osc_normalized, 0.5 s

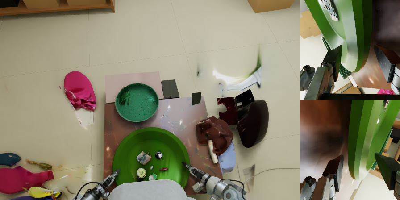R 281 -204 34, 68 59 -43, 8 53 85, 47. L 278 170 30, 68 -60 -43, -8 52 -85, 47. Camera 53 -8 1250, 47 -3 -88, -9 -100 -2

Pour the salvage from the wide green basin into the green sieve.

[0.001, 0.003, 0.000, 0.000, 0.000, 0.000, 0.92, -0.003, 0.000, -0.001, 0.000, 0.000, 0.000, 0.92]
